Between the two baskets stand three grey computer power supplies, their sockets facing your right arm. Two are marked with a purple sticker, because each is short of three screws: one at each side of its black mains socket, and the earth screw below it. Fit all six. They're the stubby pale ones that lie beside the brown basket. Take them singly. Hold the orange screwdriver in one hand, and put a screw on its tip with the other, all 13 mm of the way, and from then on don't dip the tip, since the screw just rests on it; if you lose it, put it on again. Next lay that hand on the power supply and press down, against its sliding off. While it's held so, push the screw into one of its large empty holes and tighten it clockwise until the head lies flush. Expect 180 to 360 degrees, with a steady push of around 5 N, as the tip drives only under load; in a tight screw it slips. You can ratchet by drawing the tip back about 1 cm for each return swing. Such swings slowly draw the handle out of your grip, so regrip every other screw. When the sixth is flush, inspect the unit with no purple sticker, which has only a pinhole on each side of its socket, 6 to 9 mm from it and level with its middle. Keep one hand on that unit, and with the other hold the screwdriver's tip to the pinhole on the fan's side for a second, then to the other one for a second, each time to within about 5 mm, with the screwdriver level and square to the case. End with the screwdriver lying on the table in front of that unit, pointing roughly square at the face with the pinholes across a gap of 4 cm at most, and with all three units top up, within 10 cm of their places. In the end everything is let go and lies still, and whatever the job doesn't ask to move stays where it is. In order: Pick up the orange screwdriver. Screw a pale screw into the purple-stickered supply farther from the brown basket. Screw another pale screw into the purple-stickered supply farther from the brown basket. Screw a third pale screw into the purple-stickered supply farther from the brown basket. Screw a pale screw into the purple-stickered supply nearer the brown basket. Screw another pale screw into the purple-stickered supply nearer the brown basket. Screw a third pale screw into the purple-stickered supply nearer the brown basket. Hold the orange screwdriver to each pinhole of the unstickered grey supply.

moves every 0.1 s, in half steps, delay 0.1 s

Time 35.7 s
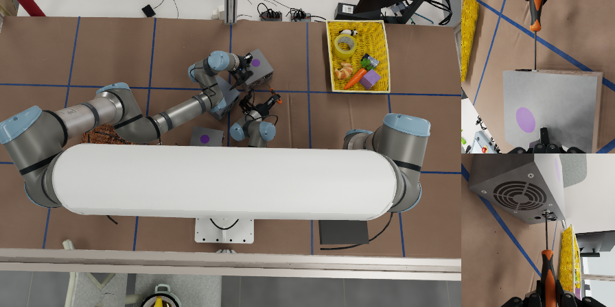C575 R556890421563539568534408521024 L521882459544581538430557458000

R489496501470498552490 L491514495
R487494500462496566490 L491514495
R489494501459496569490 L491514495
R489494501458496571490 L491514495
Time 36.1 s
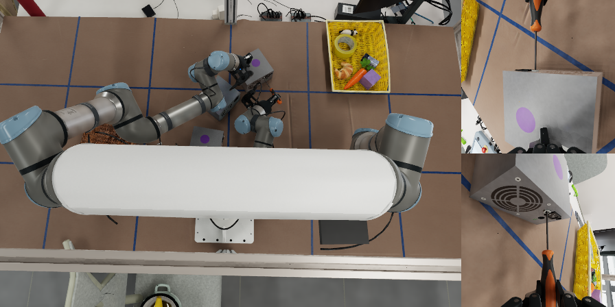C575 R555891421554557562551419531024 L521882459544581538430557458000

R489494501459496569490 L491514495
R489494501461498570490 L491514495
R489494501461498568490 L491514495
R492494500461498568490 L491514495
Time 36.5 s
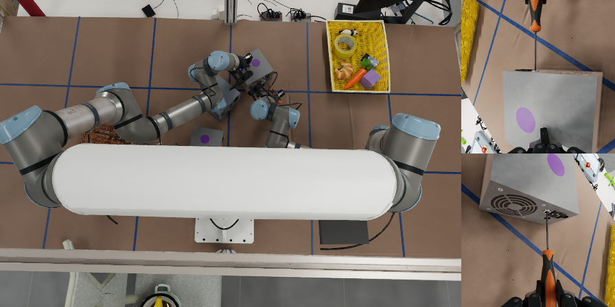C575 R555891421534580549571444543024 L521882459544581538430557458000

R492492500461498568490 L491514495
R494492500461498568490 L491514495
R494492500462498566490 L491514495
R496492499462498566490 L491514495
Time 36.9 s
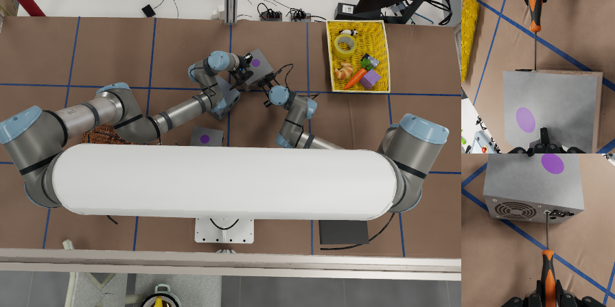C575 R554891420506594533583478551024 L521882459544581538430557458000

R498492499462500566490 L491514495
R498492499460500565490 L491514495
R501494498460500565490 L491514495
R502494499460498565490 L491514495
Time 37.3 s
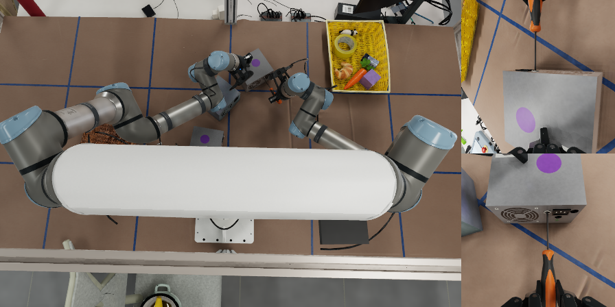C575 R554891420482597519585505552024 L521882459544581538430557458000

R505494497460498565490 L491514495
R506494495460498565490 L491514495
R505494497462498560490 L491514495
R504496499465498554490 L491514495
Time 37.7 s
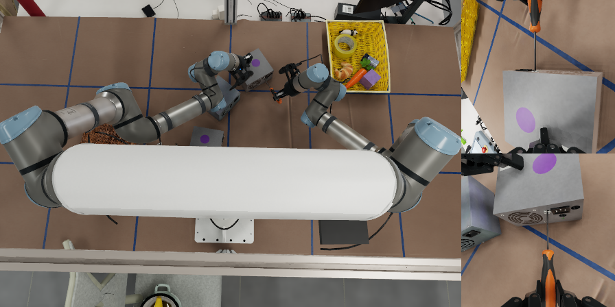C575 R553891420456590503579537548024 L521882459544581538430557458000

R500498500477500537490 L491514495
R497500503488502519490 L491514495
R497500503495502509490 L491514495
R497502503 L491514495
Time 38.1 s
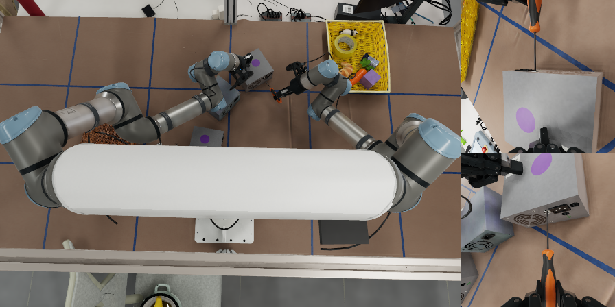C575 R553891420441580493571556543024 L521882459544581538430557458000

R499500504 L491514495
R499500504 L491514495
R499500504 L491514495
R499500504 L491514495
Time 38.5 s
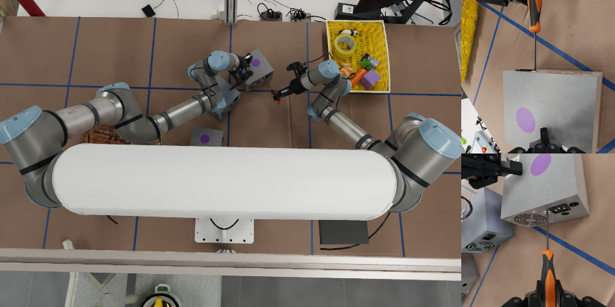C575 R553891420441580493571556543024 L521882459544581538430557458000

R499500504 L491514495
R499500504 L491514495
R499500504 L491514495
R499500504 L491514495
R499500504 L491514495
R499500504 L491514495
R499500504 L491514495
R504502493505500497490 L492514493
R509502482508500494490 L494514492
R512502481517500478490 L494514492
R515502477523498463490 L494514492
R520500481535498439490 L493514494
R525494485545496419490 L492514493
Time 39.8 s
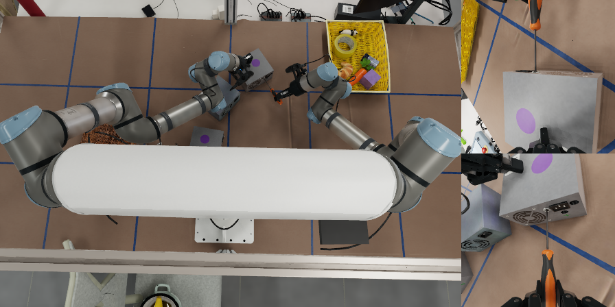C575 R554891419447585499575548546024 L521882458544581538430557458000

R519492491549496412490 L491514495
R516492494551496411490 L491514495
R511492497550496415490 L491514495
R505492497550498417490 L491514495
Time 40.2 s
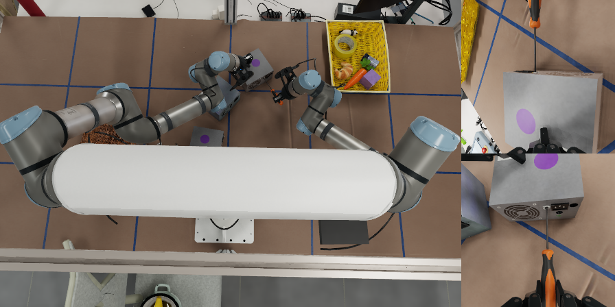C575 R555891418478596516585511552024 L521882458544581538430557458000

R500492500551498419490 L491514495
R496492499551498419490 L491514495
R496492501550498421490 L491514495
R494490500550496421490 L491514495
